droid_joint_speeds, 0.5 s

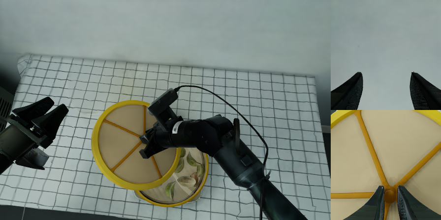R joints 36 104 -91 33 53 -23, 309 65 228, 11 64 -76, 76 -55 -36, 15. L joints 30 62 -47 -86 57 -104, 328 261 347, 86 -47 -19, 40 86 -33, 50. Camera 169 0 773, 38 4 -93, 9 -100 -1

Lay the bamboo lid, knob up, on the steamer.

[0.22, -0.16, 0.24, -0.68, 0.06, 0.46, 1.00, 0.00, 0.00, 0.00, 0.00, 0.00, 0.00, 0.49]
